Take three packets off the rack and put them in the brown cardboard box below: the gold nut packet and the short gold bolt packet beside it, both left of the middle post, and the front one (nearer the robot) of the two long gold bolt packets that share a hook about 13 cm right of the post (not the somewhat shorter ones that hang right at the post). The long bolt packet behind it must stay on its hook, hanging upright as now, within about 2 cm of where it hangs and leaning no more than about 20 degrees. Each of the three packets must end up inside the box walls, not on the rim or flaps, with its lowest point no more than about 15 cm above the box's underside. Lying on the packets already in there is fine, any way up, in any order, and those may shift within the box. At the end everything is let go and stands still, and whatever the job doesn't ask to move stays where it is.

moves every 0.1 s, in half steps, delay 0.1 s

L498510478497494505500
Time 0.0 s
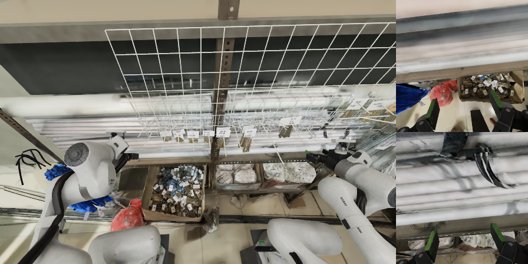C549 R645672361498554584600497504087e604644199 L407671352496587550600501506087e434630202

L498520454495490509500
L507524434496482515500
L517522432501480518500
L519518444501482518500
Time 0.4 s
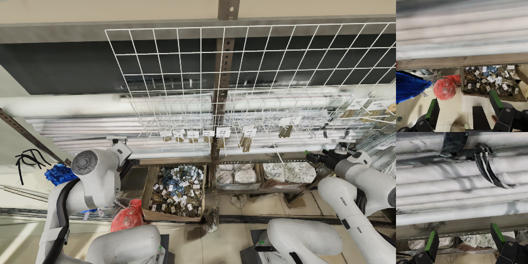C549 R645672361498554584600497504087e604644199 L408674345488587547599506513087e439637198

L532510452505484519500
L545504456508482523500
L541502469507486519500
L545500476511488518500
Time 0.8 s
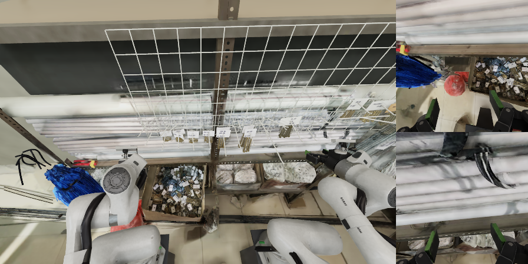C549 R645672361498554584600497504087e604644199 L415675333467581548594522527087e444659188

L552494481514486520500e464548482
L548496482511488518500e455536483
L548496484511492516500
L553490491514490520500
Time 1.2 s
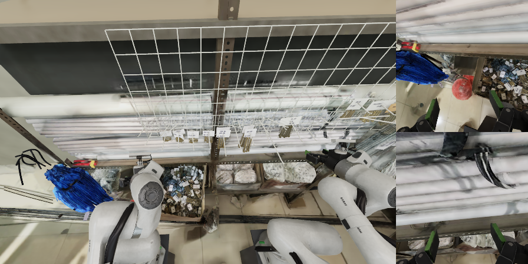C549 R645672361498554584600497504087e604644199 L424674330453572551588531537087e440670184

L547488492514488520500e477494498
L549486490513492516500e472480501
L558486494515494516500
L560488494517494517500
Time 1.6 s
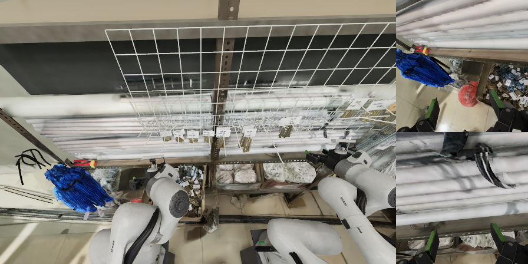C549 R645672361498554584600497504087e604644199 L435671328441559555581538545087e436669184

L550482496517494515500e503482504
L555478503520498513500e499470506
L567476499520500513500
L563476499522504510493
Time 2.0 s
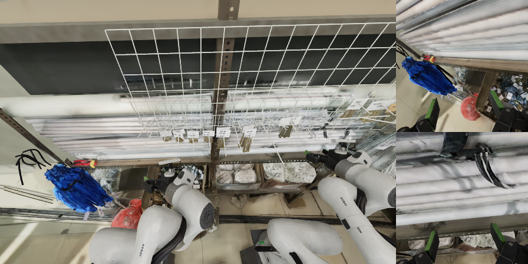C549 R645672361498554584600497504087e604644199 L445667328434546560575540552087e435666185

L558470508524506508493e508496501
L554472509521508506495e498486502
L554474509521514503496
L559468512524520498500
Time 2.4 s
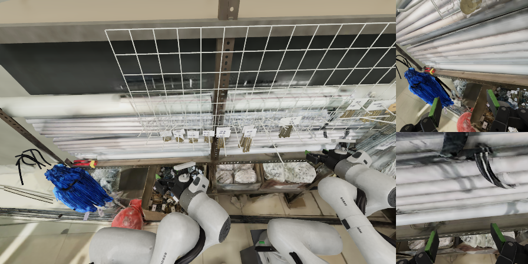C549 R645672361498554584600497504087e604644199 L459661329436530571576535555080e435665185

L539476512518514499500
L531478513518514499495e478490500
L542472521521522494495e466482502
L548466522523532492492
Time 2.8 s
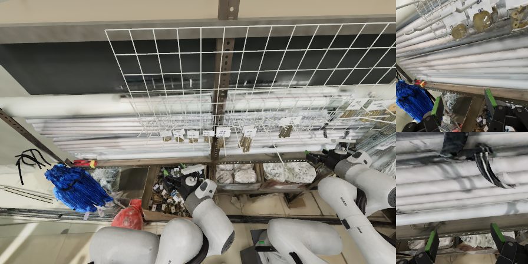C549 R645672361498554584600497504087e604644199 L469655332446519582583525549072e433667184

L538468518521530490500
L536466522523530492491
L539468524523530492500e482502499
L537466524523530490492e486492502
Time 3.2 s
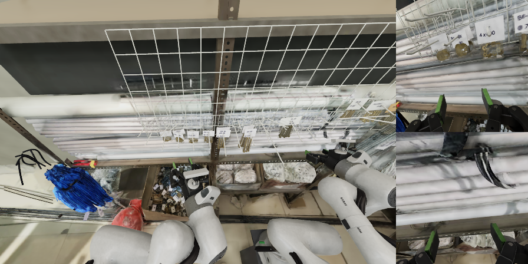C549 R645672361498554584600497504087e604644199 L478649335464509593593514534065e428669184

L538468522521530490500
L538468520519528493492
L536466522521526492495
L526474520515520493495e545508500
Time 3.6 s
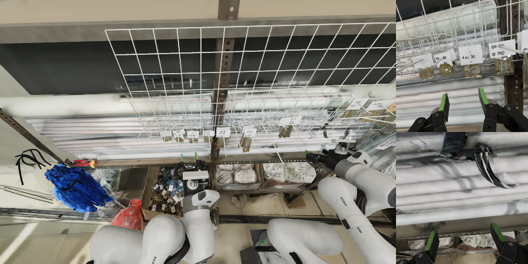C549 R645672361498554584600497504087e604644199 L488641339488494599599503512054e429670183

L519482515511514496500e531498503
L509492505504506499500
L504498499
hold
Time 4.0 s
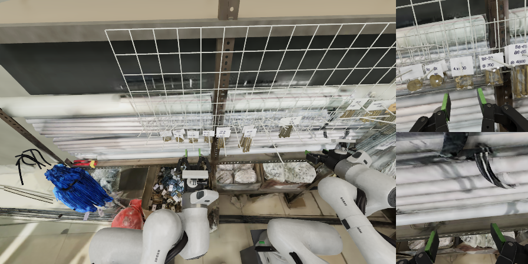C549 R645672361498554584600497504087e604644199 L491638341496488599600500504050e435672184

hold
hold
L502500524
L503498544500502498500
L505496544
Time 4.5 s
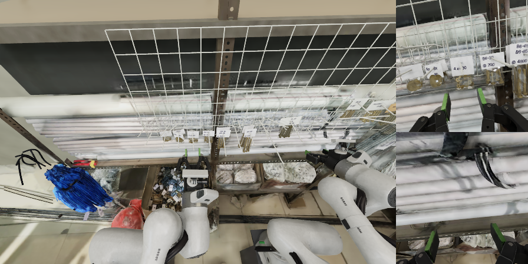C549 R645672361498554584600497504087e604644199 L491638343496488599600500504050e438671184

L504496538
L506500523e537484514
L500504524e533482515
L500500522
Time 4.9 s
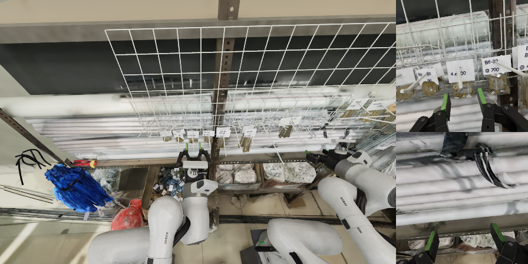C549 R645672361498554584600497504087e604644199 L491638350496488599600500504050e450669187

L501498518
L502500514
L500500514
L501500516
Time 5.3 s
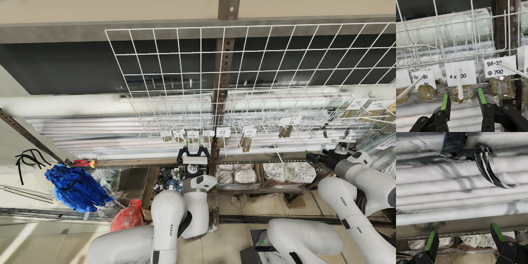C549 R645672361498554584600497504087e604644199 L491638354497488599600500503050e456667190

L501500516
L498500511500500500460
L494500503500500500460e503492504
L496500499500500500460
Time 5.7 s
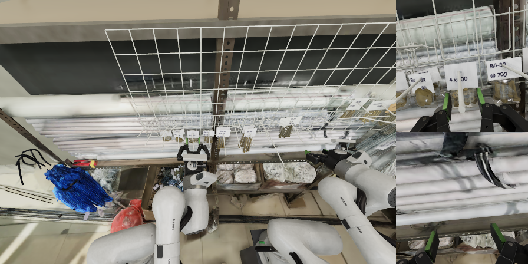C549 R645672361498554584600497504087e604644199 L491638357496488599600500504042e461667192

L500500498500500500462
L500500502500500500463
L500500502500500500463
hold
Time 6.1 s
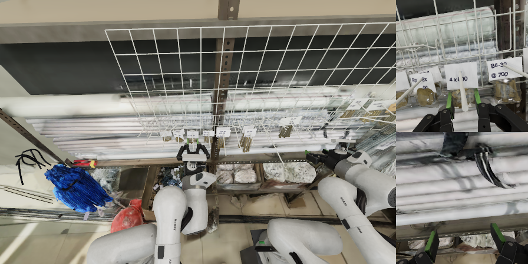C549 R645672361498554584600497504087e604644199 L491638357496488599600500504037e459666191

L501500480
L503500459
L501500437
L498502431
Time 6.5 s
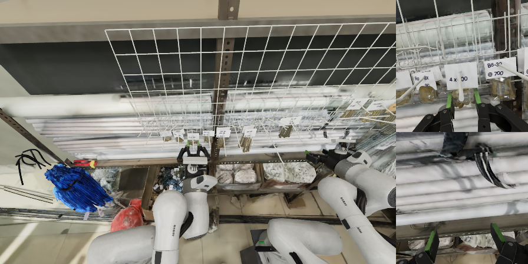C549 R645672361498554584600497504087e604644199 L491637352496487599600500504037e452666189

L498504440
L498502452e391484494
L498500466e417480502
L500498474
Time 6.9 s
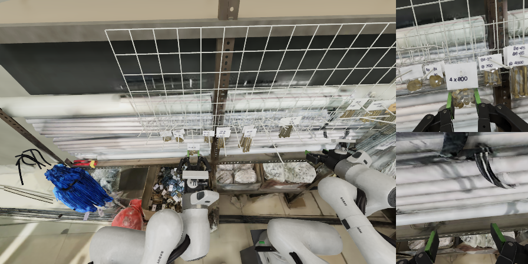C549 R645672361498554584600497504087e604644199 L492637340497488599600500503037e429665184

L500494478
L499492480
L498494486e459478511
L498498488e456472514
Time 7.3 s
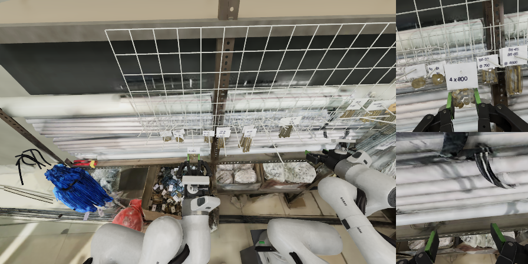C549 R645672361498554584600497504087e604644199 L492636336496488599600500504037e419663185

L502500487
L502498486
L498496486
L498498486e464486512
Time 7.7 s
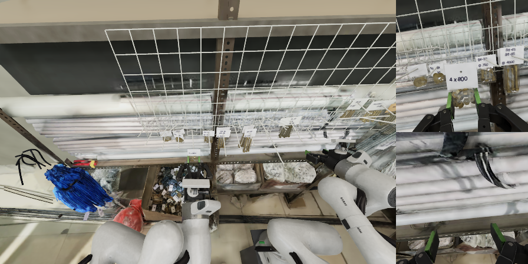C549 R645672361498554584600497504087e604644199 L492636333497488599600500503037e412659187

L498500488e462478517
L501500494
hold
L499498504
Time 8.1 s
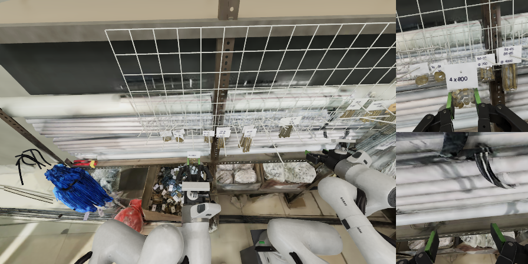C549 R645672361498554584600497504087e604644199 L492636331497489599600500503037e406657189

hold
hold
hold
hold
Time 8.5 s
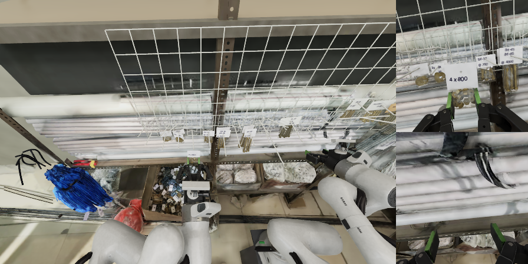C549 R645672361498554584600497504087e604644199 L492636331496488599600500504037e407657189

L500530498496500501490
L500560498492500501490
L500558498492500499490
L499552496492498499490
L502560498490498500490e481468517
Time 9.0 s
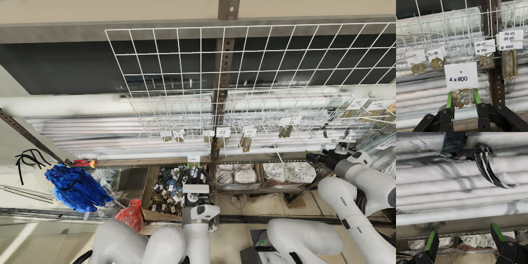C549 R645672361498554584600497504087e604644199 L492645331497492600600500503037e404656190

L500580500488496500490e483462521
L500554498492498499490
L500550498490492500490
L500562500488486500490
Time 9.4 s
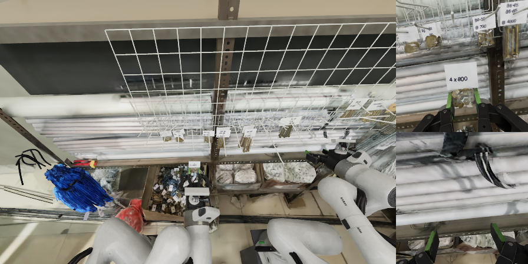C549 R645672361498554584600497504087e604644199 L492658331495499600600500505037e403650193

L500578502486482500490
L504550501492488501490
L500548502490486502490
L500562500486482500490e548448520
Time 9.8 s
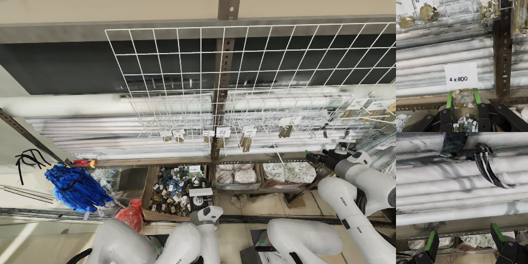C549 R645672361498554584600497504087e604644199 L491670331485507599599502515037e410643195

L500578502484478501490e568436529
L505546505490486500490
L501546504490486502490
L500558498488484500490
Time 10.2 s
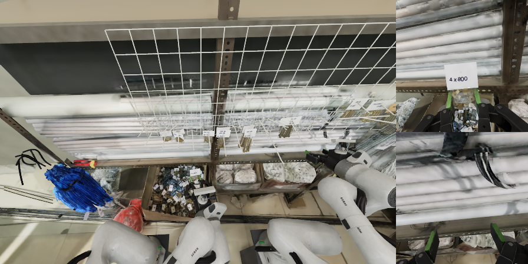C549 R645672361498554584600497504087e604644199 L491682332474515595596504526037e421634200

L500580500484478501490
L505548505490484500490
L501546504488486500490
L495558497486486500490
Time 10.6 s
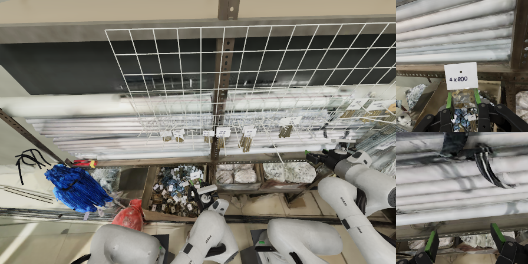C549 R645672361498554584600497504087e604644199 L491694333463523590593506537037e433628205

L494578499482482501490
L501552506488486500490
L501550506487486498490
L496560499486486498490
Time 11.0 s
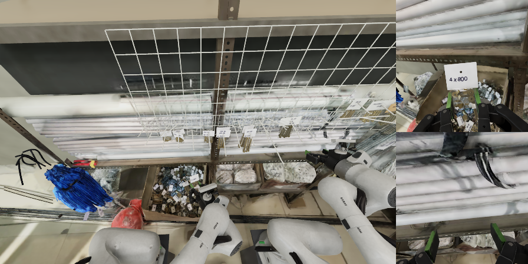C549 R645672361498554584600497504087e604644199 L490706334454532583589510545037e443623212

L492578501481484497490
L497554507486488498490
L497552505485490496490
L494560501483488497490e544498533
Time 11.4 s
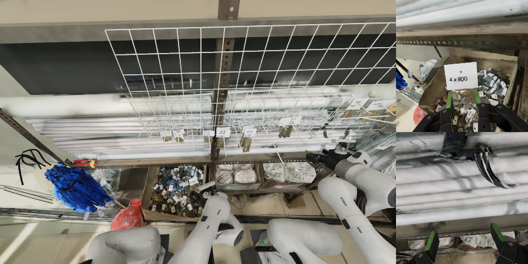C549 R645672361498554584600497504087e604644199 L488719334447542574584514552037e453620220

L491576506479486495490e554498544
L495554509485490496490
L496552503485492494490
L492560499483490493490
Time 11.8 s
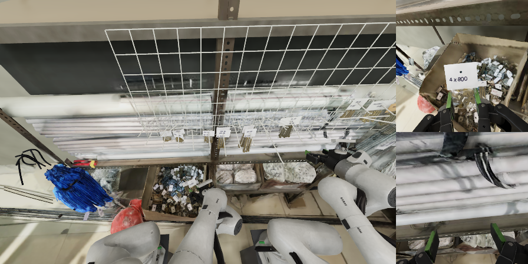C549 R645672361498554584600497504087e604644199 L487731336443551565581518556037e462619228

L487576506479488494490
L493554509483492495490
L495550505485494494490
L490558502485492492490
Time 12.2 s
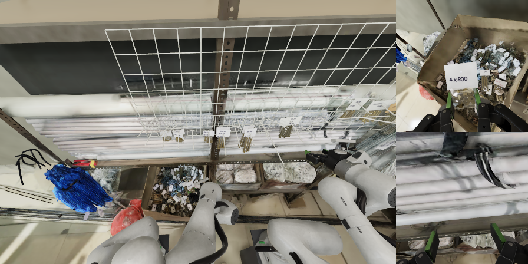C549 R645672361498554584600497504087e604644199 L484743337442561554578522559037e469619237

L481576509482490491490e546518541
L488554512486494492490e535514528
L491550508488498492490
L489558504488496490490
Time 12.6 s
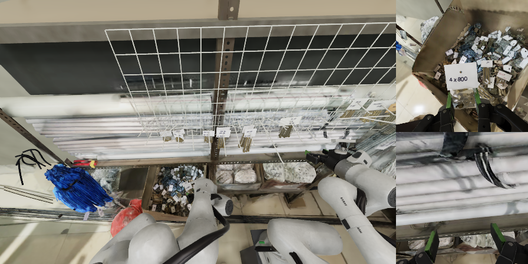C549 R645672361498554584600497504087e604644199 L481755338443569544576524561037e476621244

L476572512484494487490
L482552515488496490490
L487548508492498489490e527518530
L485556507492500489490
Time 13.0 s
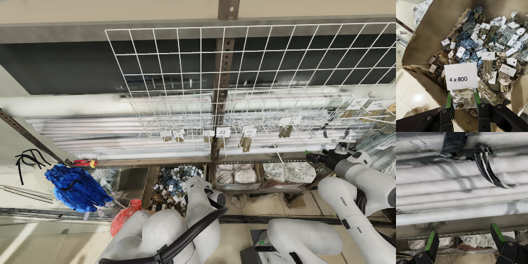C549 R645672361498554584600497504087e604644199 L477767341447577536576523561037e482624253

L472570515491500485490
L480550516492498487490
L484546513494500487490
L482552511495502485490
